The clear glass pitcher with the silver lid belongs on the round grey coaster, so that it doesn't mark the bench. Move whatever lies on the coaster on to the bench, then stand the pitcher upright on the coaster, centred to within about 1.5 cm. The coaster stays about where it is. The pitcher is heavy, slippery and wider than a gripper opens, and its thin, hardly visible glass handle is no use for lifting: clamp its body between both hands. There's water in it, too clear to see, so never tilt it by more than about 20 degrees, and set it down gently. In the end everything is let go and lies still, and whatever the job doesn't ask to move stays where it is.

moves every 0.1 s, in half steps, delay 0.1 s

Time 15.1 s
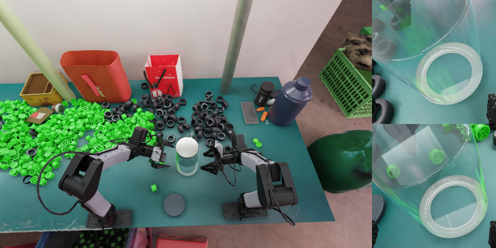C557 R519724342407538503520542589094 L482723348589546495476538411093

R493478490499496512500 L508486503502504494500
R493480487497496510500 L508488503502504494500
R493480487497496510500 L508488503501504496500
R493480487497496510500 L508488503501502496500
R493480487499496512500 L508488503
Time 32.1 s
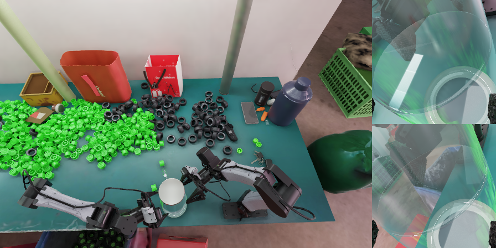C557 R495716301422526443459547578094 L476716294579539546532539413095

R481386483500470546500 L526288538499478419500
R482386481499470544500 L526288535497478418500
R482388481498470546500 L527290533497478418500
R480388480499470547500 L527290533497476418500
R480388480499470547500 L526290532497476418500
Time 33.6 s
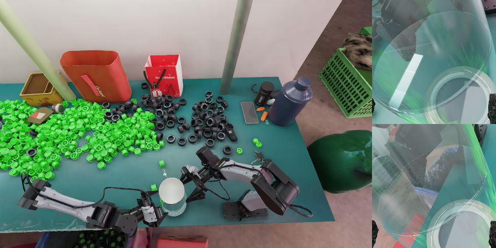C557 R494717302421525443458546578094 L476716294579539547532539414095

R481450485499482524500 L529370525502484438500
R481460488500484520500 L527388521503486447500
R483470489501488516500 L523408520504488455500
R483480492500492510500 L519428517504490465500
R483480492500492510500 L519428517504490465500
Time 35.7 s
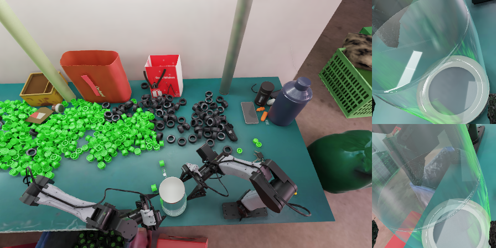C557 R495716305422528444457541580094 L474719291577545545528540413094

R552496507508490473500 L451464515500474513500
R550494500505488474500 L450470522505474514500
R545494497503488477500 L453474529507474510500
R534496491499490482500 L465476533509476504500
R526498489498494486500 L475476533511480498500
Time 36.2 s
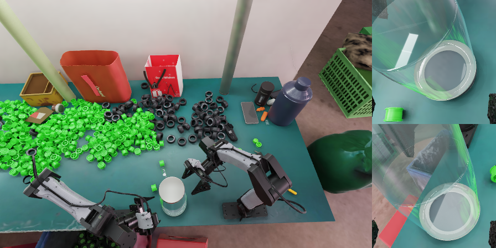C557 R501714309428540443457539582094 L468716287569556545527537411094

R520500490496496489500 L485474533514484495500
R514500495496498492500 L490470530513486493500
R511498498496498492500 L494466528514488491500
R510498500496500492500 L495466526513490490500
R510498500496500492500 L498464526513490490500
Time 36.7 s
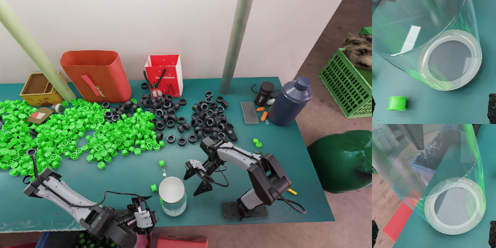C557 R503714308430541442456540581094 L466718288566559547529538412094

R510498500496500492500 L499464524513490490500
R509498502496500492500 L499464524513490490500
R509496502496500492500 L498464526513490490500
R509496502496500492500 L498466526513490490500
R509496502498500493500 L498466526513490490500
R509496502496500495500 L498466526513490490500
R507496500496500495500 L498466526513490490500
R507496500496500495500 L498466526513490490500
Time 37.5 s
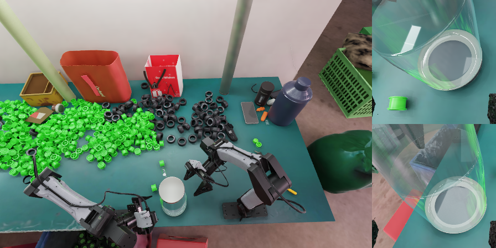C557 R503714308430542442456540581094 L466717288566558547529538412094

R507496500495500494500 L497468523512490491500
R507496500495500494500 L498476519512492494500
R507496500495500494500 L497484513508494496500
R507496500495500494500 L499490512505496496500
R507496500495500494500 L497490510504496495500
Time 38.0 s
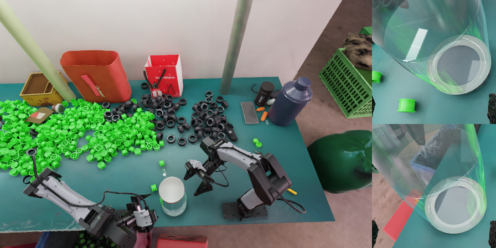C557 R503714308430542441456540580094 L466715290566555551532541414094

R507498500496500495500 L498490509504496495500
R506498499 L500492507505496496500
R504500498 L498492509505496496500
L498492509505496496500
L498490509504496495500
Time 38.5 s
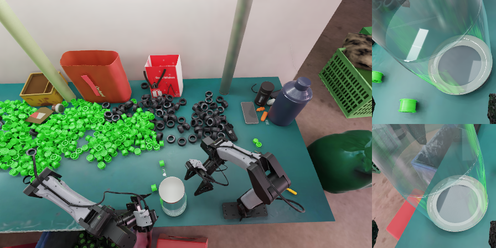C557 R503714308431542441457542580094 L466715290566555551532541415094

L498492509502496497500
L500492507
L500492507
L500492507
L500492507
L498492506
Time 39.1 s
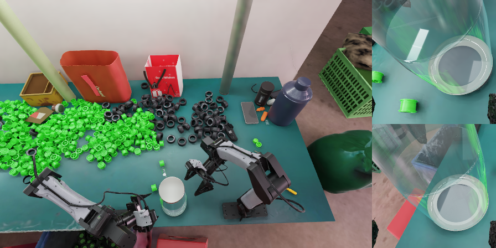C557 R504714308431542441457543580094 L466714290566555552532541415094

L499494504
L499494504
L500492507
L500492507504496495500
L500492507
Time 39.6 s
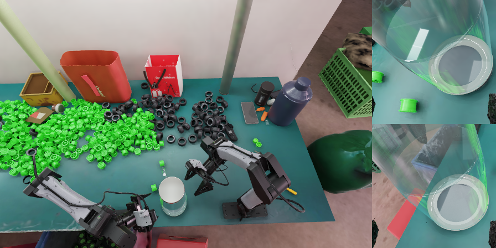C557 R504714308432542441457543580094 L465714290566555552532541415094

done
